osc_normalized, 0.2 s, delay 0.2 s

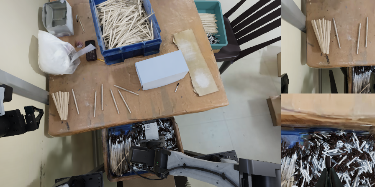R 167 -32 23, 50 2 -87, 6 -100 1, 4. L 276 359 294, 45 -1 -89, 0 -100 1, 98. Camera 150 12 760, 29 -4 -96, -15 -99 0

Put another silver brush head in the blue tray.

[-0.004, 0.072, -0.139, 0.015, 0.021, 0.042, 1.00, 0.000, 0.000, 0.000, 0.000, 0.000, 0.000, -1.00]
